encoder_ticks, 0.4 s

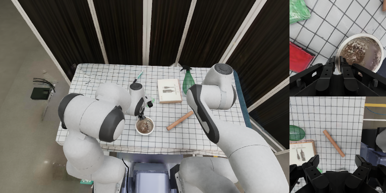R joints -1 -41 0 -153 0 113 45, 336 -256 324, 2 0 -100, -100 1 -2, 85. L joints -7 8 -17 -151 -10 151 -3, 358 70 66, -15 -7 -99, -83 -53 16, 11. Camera -86 44 1150, 49 0 -87, 2 -100 1
2040,1580,2047,308,2046,3335,2559,85,1964,2134,1856,332,1933,3771,2019,11

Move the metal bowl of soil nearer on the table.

2040,1580,2047,308,2046,3335,2559,85,1976,2131,1847,307,1886,3793,2068,0
